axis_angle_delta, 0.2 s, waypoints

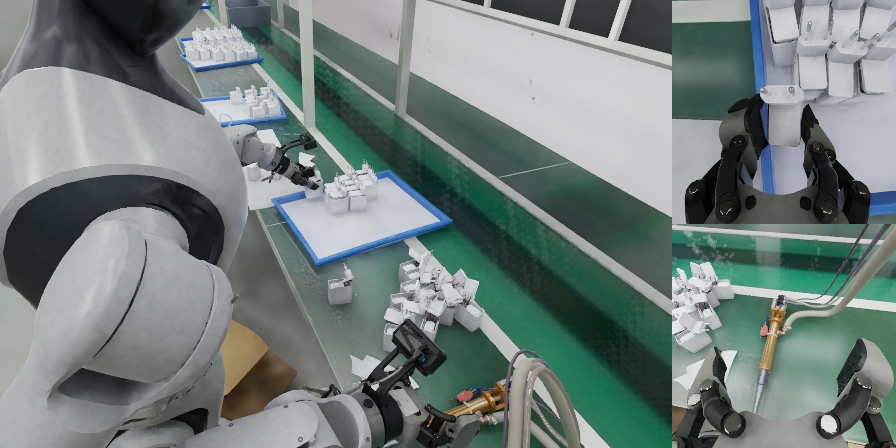R 350 -244 191, 94 14 -29, 16 -99 2, 121. L 440 614 73, 76 -2 -65, -2 -100 1, 34. Camera 52 -552 768, 30 76 -57, 93 -37 0

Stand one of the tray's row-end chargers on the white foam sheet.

left position: 0.1 0.2 2.6; rotation: 0.51 -0.81 0.29 0.5; gripper: 1.5
